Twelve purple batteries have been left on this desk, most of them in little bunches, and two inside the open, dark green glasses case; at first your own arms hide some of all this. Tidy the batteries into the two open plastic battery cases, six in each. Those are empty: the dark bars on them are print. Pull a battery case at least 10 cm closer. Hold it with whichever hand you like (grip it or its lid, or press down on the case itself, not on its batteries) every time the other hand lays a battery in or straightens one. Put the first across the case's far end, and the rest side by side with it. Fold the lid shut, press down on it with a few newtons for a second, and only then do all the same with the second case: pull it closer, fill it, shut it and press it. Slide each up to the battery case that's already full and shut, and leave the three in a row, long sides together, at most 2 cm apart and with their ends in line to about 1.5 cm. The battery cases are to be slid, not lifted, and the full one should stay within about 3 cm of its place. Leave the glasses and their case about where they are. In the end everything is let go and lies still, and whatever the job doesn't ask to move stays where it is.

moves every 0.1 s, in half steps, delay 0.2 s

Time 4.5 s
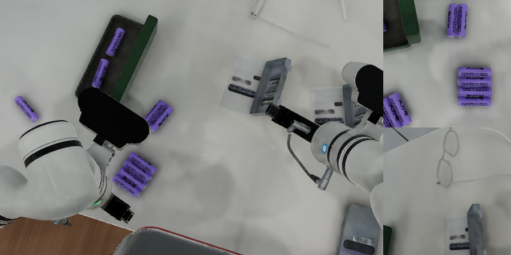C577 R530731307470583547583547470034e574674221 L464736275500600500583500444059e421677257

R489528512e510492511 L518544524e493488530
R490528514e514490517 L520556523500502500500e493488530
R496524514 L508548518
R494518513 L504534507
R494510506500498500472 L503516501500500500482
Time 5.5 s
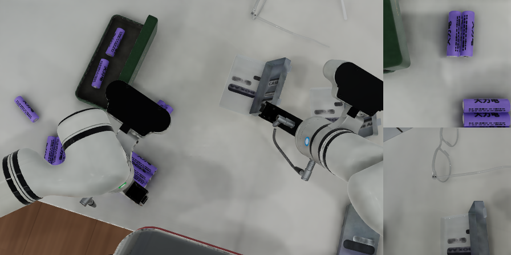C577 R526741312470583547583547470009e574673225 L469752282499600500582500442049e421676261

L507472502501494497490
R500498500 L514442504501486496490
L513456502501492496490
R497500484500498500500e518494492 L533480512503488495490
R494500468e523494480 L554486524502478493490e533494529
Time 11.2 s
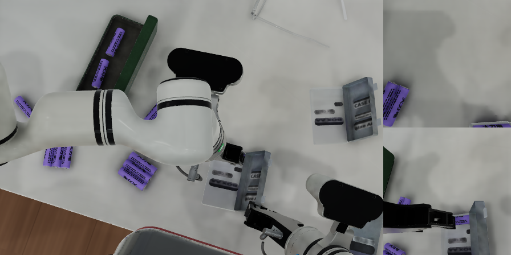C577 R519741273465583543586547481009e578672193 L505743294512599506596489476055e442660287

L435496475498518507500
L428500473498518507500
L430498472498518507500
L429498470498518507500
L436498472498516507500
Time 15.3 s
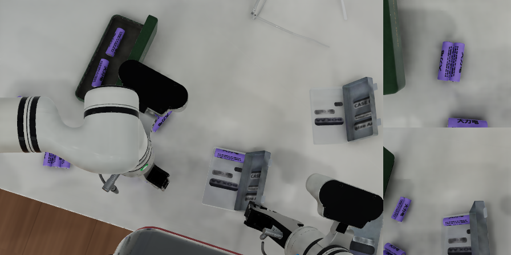C577 R519741273465583543586547481009e578672193 L478744287502600499587498451049e424660286

L565494512498482494490
L566492510498482494490
L567494512498482494490
L563494511498484494490
L540496506499490496490
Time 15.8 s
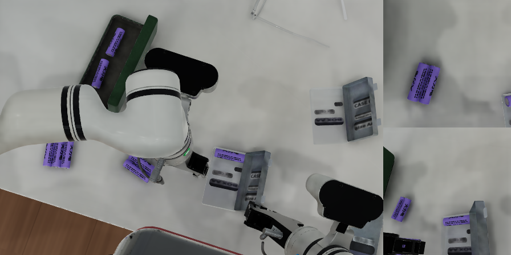C577 R519741273465583543586547481009e578672193 L493742290506600498594494467049e435661287

L532500500
L532502500499496498490
L534502500
L527502500499496498490
L523502499
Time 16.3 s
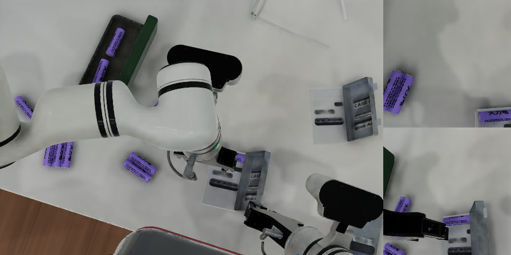C577 R519741273465583543586547481009e578672193 L503743291509600498596491474049e443661287

L518500498e512486511
L516500499501498497490e511484513
L513500502
L511500503
L513500500500498500490
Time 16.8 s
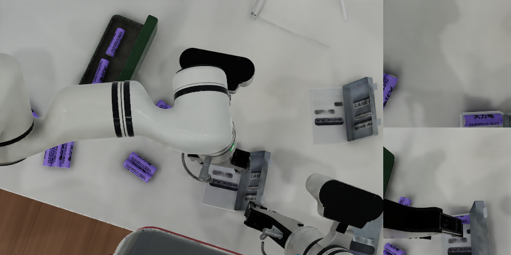C577 R519741273465583543586547481009e578672193 L508743290510599498597490476049e446659288

L512500498
L508500499e505488509
L504498501e502488508
L499498503
hold
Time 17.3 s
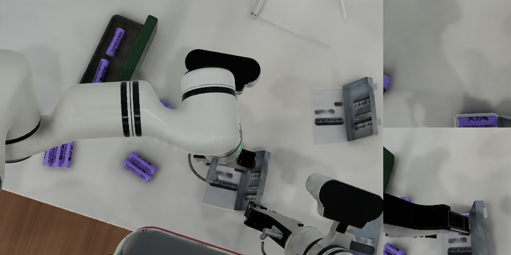C577 R519741273465583543586547481009e578672193 L510744290510599498597490477049e448658288

hold
hold
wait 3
L504516499
L505534496
L504534492
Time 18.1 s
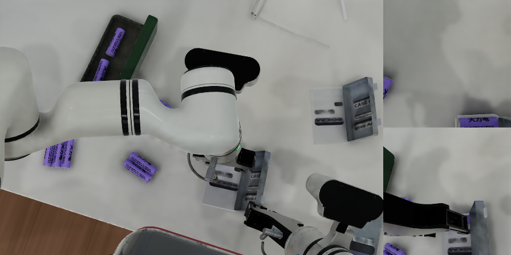C577 R519741273465583543586547481009e578672193 L509743291510599498597490477049e448657288

L504524492
L503512497498500501514e506494504
L499504498498500501505e504492507
hold
hold
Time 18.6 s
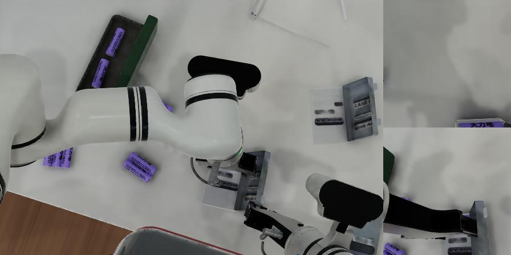C577 R519741273465583543586547481009e578672193 L510749290510599498597490478050e450659287

hold
hold
L492500501
L482498504
L473482507
L471466507
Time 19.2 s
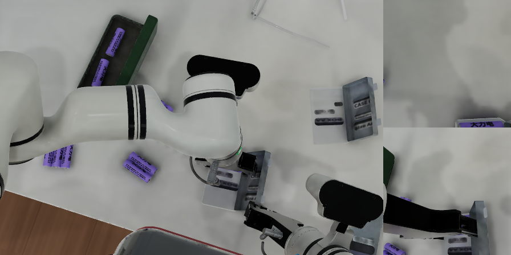C577 R519741273465583543586547481009e578672193 L510749290510599497597489477054e448658288

L453458503501508502505
L434460496504518505505
L423476489502520508500
L425492482502520506500
L432498484502518506500
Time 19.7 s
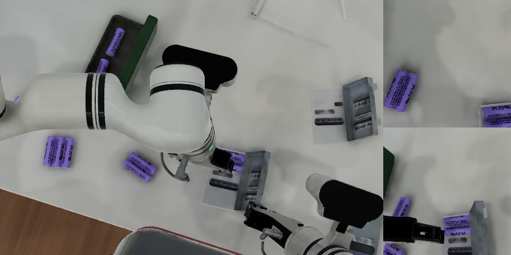C577 R519741273465583543586547481009e578672193 L500741290509600498595491471057e440655291

L432498486502518506500
L434498486502518506500
L436500485502516506500
L461498491503510503500
L468498493503508501500
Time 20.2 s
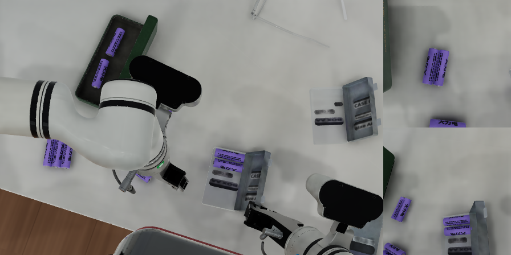C577 R519741273465583543586547481009e578672193 L482739285503600498588496453058e426653292

L468498493501510502500
L467500494501508504500
L475500495501506502500
L480500496501504502500
L482500497501504502500
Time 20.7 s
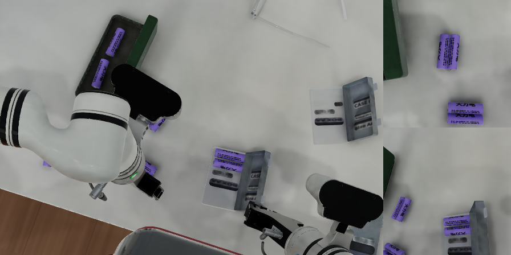C577 R519741273465583543586547481009e578672193 L474739283501600499584498446058e420652291

L484500497
L485500499501504502500e489506491
L487500498e489506491
L491500497500502500500
L493500498
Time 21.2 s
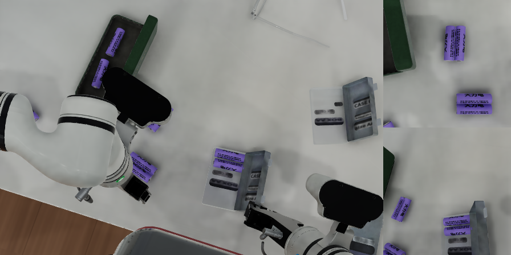C577 R519741273465583543586547481009e578672193 L470739282500600500582500443058e417651290

L496500499
hold
hold
hold
L511522520
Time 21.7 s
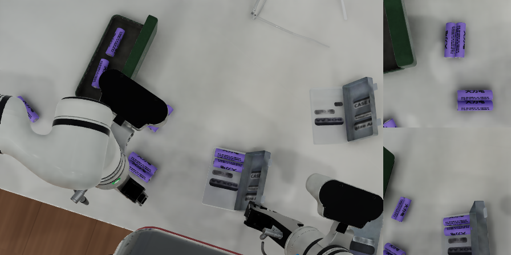C577 R519741273465583543586547481009e578672193 L469739282500600499581500442058e416652290

L524542536
L523530524
L519530513
L515542514
L512538511
L507528502
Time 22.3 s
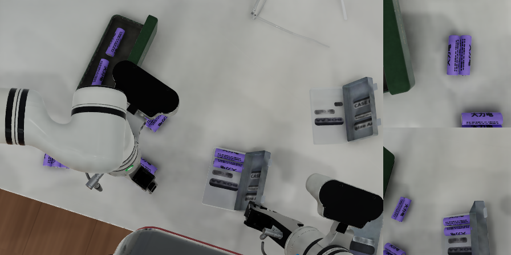C577 R519741273465583543586547481009e578672193 L472747288500600500582500442058e420654289

L501516497500502500483
L501506497500502500483
L502502499500500500489
L502500499500500500493
L502500499500500500493
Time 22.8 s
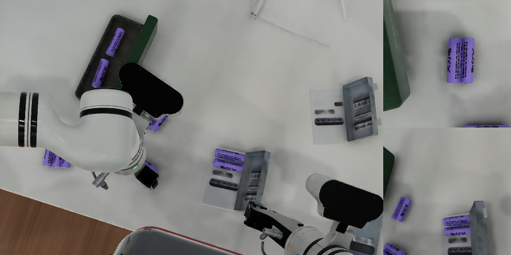C577 R519741273465583543586547481009e578672193 L473752288500600500581500442049e421656288

L504500499500500500492e500508494
L510472497499496498490e500502500
L517442494499490498490
L540452502499484496490
L563476505498480494490
L573488499498478492490
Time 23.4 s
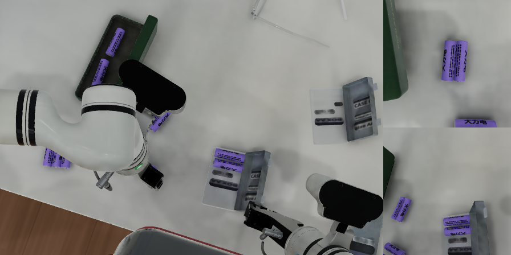C577 R519741273465583543586547481009e578672193 L475746287500600499584499445049e422656289

L575490499498478492490
L573490499498476494490
L570492501498478494490e553518489
L546494500499488496490e534514489
L535500497499492498490
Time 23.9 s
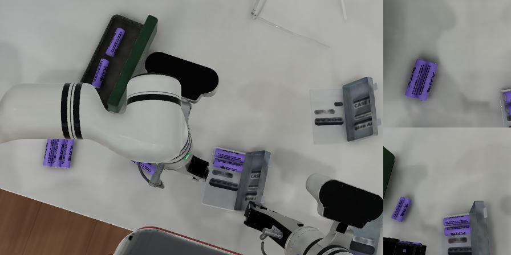C577 R519741273464583543586547481009e578672193 L492743288506600498593494465049e434658289

L535502497499494498490
L537502496499496498490
L529502499499496498490
L525500498499496498490
L520500498
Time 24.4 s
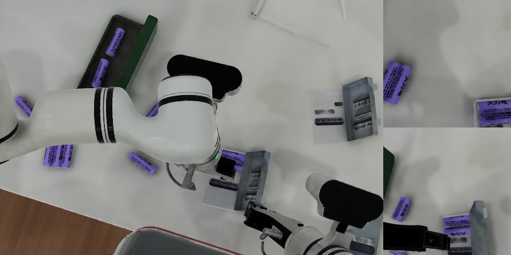C577 R519741273464583543586547481009e578672193 L502743287508600498596491473049e442660287

L518500498501498497490
L515500499e509486510
L513500500500498500490e511482513
L511498503
L511500501500498500490
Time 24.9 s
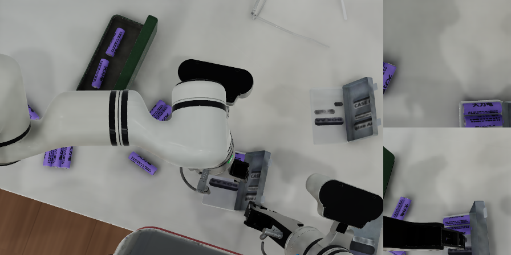C577 R519741273464583543586547481009e578672193 L507744286510599498596490476049e445659287

L508500498
hold
hold
hold
hold
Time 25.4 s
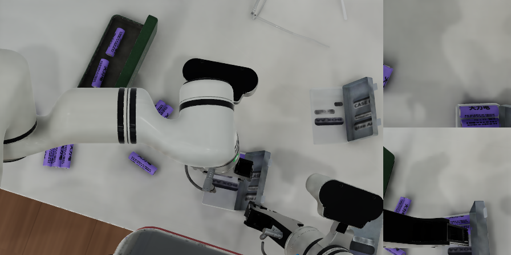C577 R519741273464583543586547481009e578672193 L508744287510600498597490477049e447658288

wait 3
L503516497
L505534496
L503534497
L501524497
L499512498500498500514
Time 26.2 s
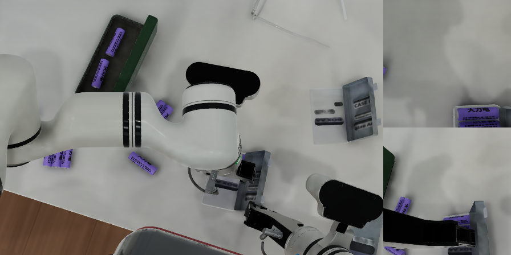C577 R519741273464583543586547481009e578672193 L509747287510599498597490477049e448659287

L499504498500500500506e500492506
Le499492509
hold
hold
hold
